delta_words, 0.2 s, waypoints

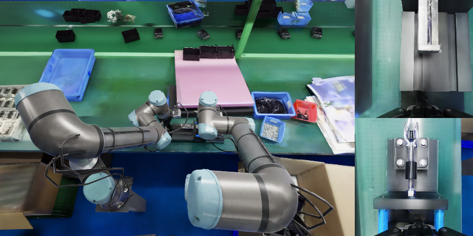R 128 952 453, 0 100 0, -1 0 -100, 0. L -54 995 491, 13 99 0, -1 0 -100, 0. Camera 1039, 0 87 49, 100 0 0

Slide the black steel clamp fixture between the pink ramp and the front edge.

R right 13 down 2 L right 9 down 3 near 2 cw 1 tipright 1 open 1
